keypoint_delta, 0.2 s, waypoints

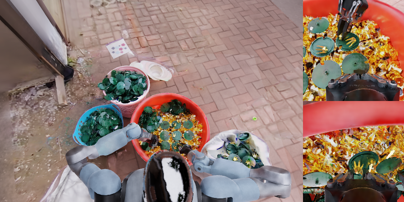R 225 1278 322, -31 75 58, -92 -7 -39, 19. L 98 1283 311, 65 74 -13, -33 12 -94, 0. Camera 1694, 2 88 47, 100 -2 0

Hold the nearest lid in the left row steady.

R499500500484499493519502509 L500500500
